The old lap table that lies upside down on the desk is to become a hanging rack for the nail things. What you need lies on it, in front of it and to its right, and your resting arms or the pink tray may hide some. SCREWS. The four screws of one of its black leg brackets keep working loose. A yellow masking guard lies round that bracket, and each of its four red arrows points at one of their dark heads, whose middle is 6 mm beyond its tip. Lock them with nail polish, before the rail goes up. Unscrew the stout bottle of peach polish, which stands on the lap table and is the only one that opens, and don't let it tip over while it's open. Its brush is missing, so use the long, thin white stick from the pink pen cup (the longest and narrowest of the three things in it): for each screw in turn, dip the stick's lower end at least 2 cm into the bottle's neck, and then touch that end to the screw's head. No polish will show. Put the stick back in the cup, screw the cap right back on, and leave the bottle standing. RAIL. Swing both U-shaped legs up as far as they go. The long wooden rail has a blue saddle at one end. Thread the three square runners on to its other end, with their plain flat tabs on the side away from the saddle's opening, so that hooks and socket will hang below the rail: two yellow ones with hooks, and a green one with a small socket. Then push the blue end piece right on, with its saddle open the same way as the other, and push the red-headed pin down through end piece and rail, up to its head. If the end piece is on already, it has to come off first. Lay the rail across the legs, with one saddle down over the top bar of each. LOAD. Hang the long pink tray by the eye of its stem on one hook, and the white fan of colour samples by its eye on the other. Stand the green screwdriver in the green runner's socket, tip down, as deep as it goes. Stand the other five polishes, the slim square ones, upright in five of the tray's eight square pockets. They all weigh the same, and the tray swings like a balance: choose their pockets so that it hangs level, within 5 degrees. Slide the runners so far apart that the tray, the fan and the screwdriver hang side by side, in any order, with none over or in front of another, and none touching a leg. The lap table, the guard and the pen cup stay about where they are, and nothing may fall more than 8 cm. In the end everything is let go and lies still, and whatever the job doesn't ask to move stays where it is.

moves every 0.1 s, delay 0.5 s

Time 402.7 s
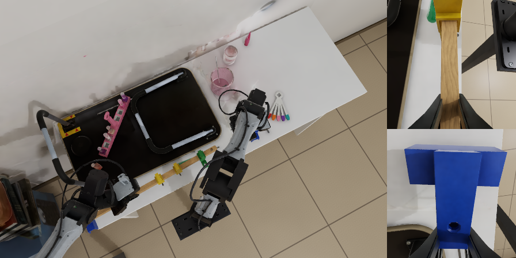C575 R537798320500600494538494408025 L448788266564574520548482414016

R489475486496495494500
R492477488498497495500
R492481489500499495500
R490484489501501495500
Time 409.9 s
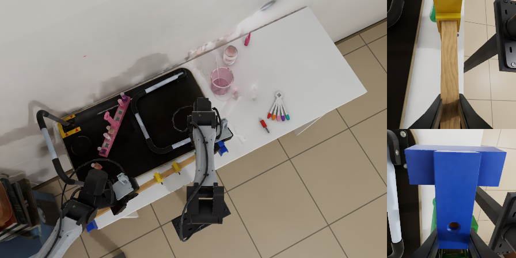C575 R508787303508598484554483417025 L447788267563575521549483415016

R499500497
R499500497
R499500497
R499500497
R499500498
R499501498
R498501498
R498501498
R498501499
R498500499
R498500499
R498500499
hold
R499500499499500500515
R499500499499500500515
R502500500500500499509
R507501504501501498500 L498500504
R507501505502501497500 L498500504
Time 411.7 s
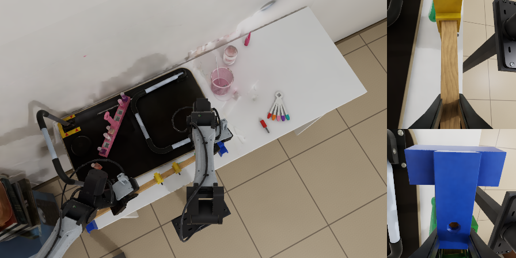C575 R508787302509598484554482418025 L447788267563574521549482415016

R507501505502501497500 L498500504
R506493507503501497500 L498500504
R506486508503501497500 L498500504
R505479509503501497500 L499500503
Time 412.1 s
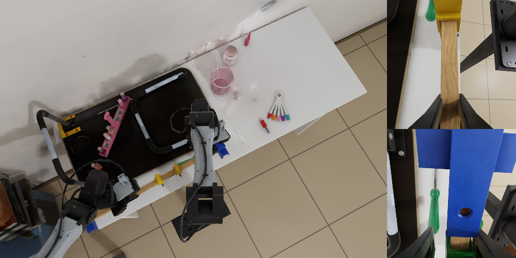C575 R506787301505598481555482419040 L448788266564574519548481414016

R505475509503501498500
R509476512501498498500 L498502499
R513478514500496499500 L498502499
R522487521499491499495 L498502499
R528495524497487500495 L499501499
